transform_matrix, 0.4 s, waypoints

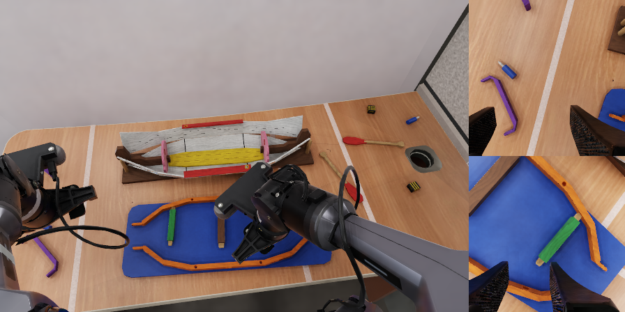R 188 -85 61, 20 -3 -98, 57 -81 14, 38. L 241 291 115, 28 16 -95, 30 -95 -7, 68. Camera -31 6 646, 56 -7 -83, -12 -99 0
right matrix: 0.796 0.571 0.200 0.188 0.588 -0.808 -0.033 -0.085 0.143 0.144 -0.979 0.061; gripper: 0.038
left matrix: 0.913 0.299 0.276 0.241 0.264 -0.951 0.159 0.291 0.310 -0.073 -0.948 0.115; gripper: 0.068

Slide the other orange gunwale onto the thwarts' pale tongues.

right matrix: 0.334 0.939 0.079 0.159 0.943 -0.334 -0.013 -0.065 0.015 0.079 -0.997 0.066; gripper: 0.045
left matrix: 0.953 0.167 0.253 0.232 0.149 -0.985 0.091 0.240 0.264 -0.049 -0.963 0.104; gripper: 0.070
